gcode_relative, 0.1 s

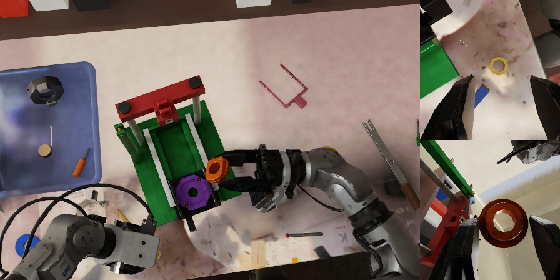R 262 -13 163, 3 98 19, -88 -7 47, 44. L 154 134 53, -14 -48 -87, -96 27 1, 48. Camera 107 22 899, 27 -3 -96, -9 -100 0

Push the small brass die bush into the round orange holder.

T1 G91 G1 X2.8 Y0.8 Z2.6 A1.2 B-3.0 C0.9 S0.3
T2 G91 G1 X0.0 Y0.0 Z0.0 A0.0 B0.0 C0.0 S46.7
